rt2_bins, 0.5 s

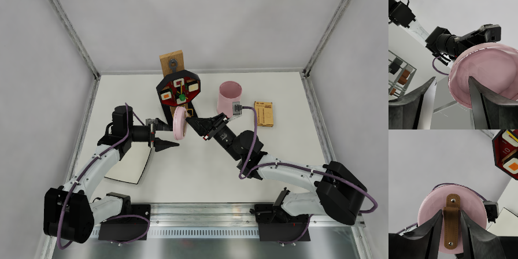R 238 28 335, 68 67 30, 52 -14 -84, 22. L 202 89 280, 7 -98 -17, 74 -7 67, 44. Camera -160 2 970, 49 3 -87, 0 -100 -3

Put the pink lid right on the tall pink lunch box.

0 127 129 127 127 128 128 255 129 132 132 128 124 128 124
